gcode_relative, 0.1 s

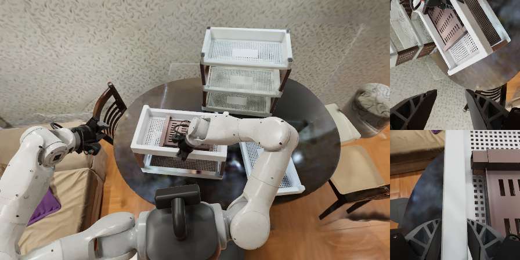R 397 4 267, 10 46 -88, 98 -21 -1, 22. L 369 268 548, 62 -33 -71, -43 61 -67, 37. Camera -152 -41 1256, 56 -4 -82, -10 -99 -2

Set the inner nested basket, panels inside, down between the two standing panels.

T1 G91 G1 X0.2 Y-0.3 Z-2.3 A0.0 B0.0 C0.0 S0.0
T2 G91 G1 X0.0 Y0.0 Z0.0 A0.0 B0.0 C0.0 S38.3
